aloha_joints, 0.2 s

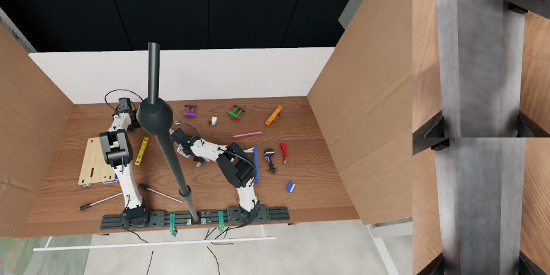R joints 45 112 75 -24 18 -16, 366 40 81, 55 10 -83, 71 -58 39, 50. L joints 11 134 105 -32 16 85, 562 305 61, 52 -19 -83, -85 -24 -47, 50. Camera -149 -35 1010, 51 -3 -86, -5 -100 0
[0.187, 2.331, 1.840, -0.561, 0.288, 1.480, 0.52, 0.785, 1.948, 1.312, -0.425, 0.318, -0.278, 0.52]

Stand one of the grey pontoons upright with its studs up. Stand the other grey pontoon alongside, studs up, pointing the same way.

[0.149, 2.254, 1.818, -0.608, 0.304, 1.334, 0.07, 0.734, 1.845, 1.226, -0.414, 0.203, -0.137, 0.07]
